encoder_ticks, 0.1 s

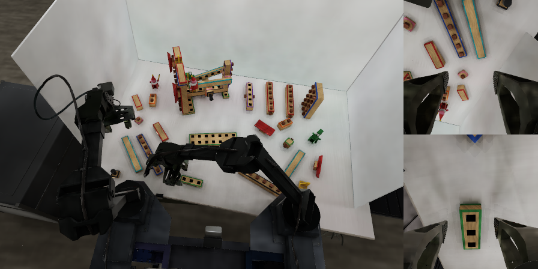R joints 70 44 -11 -2 72 -7, 145 127 37, -6 -26 -96, 98 -21 0, 62. L joints 16 -29 39 -1 70 -1, 230 352 261, 16 4 -99, -29 96 -1, 55. Camera -197 31 996, 50 3 -87, 7 -100 1
2846,2545,1925,2022,2872,1973,62,2227,1720,2492,2036,2848,2032,55

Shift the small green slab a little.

2846,2554,1937,2021,2851,1973,61,2227,1720,2492,2036,2848,2032,55
